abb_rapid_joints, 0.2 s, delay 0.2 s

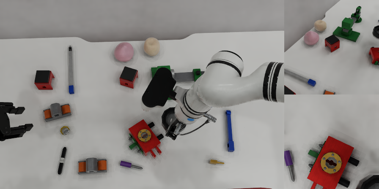R joints 69 99 -157 -63 -100 -52 181, 352 -55 68, 8 16 -98, 88 -48 -1, 15. L joints -12 -61 119 70 52 56 -93, 348 299 190, 33 -58 -74, -87 -49 0, 43. Camera 95 37 796, 45 -2 -90, -5 -100 0
T_ROB_R: MoveAbsJ [69.2,98.9,-156.9,-62.8,-100.2,-52.0,181.0], vmax, fine, tool0;
T_ROB_R: g_MoveTo 14.5;
T_ROB_L: MoveAbsJ [-12.4,-61.2,118.6,70.1,51.6,56.1,-92.8], vmax, fine, tool0;
T_ROB_L: g_MoveTo 42.8;

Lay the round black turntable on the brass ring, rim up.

T_ROB_R: MoveAbsJ [75.0,102.2,-156.4,-64.3,-100.0,-54.6,179.9], vmax, fine, tool0;
T_ROB_R: g_MoveTo 0.0;
T_ROB_L: g_MoveTo 42.7;
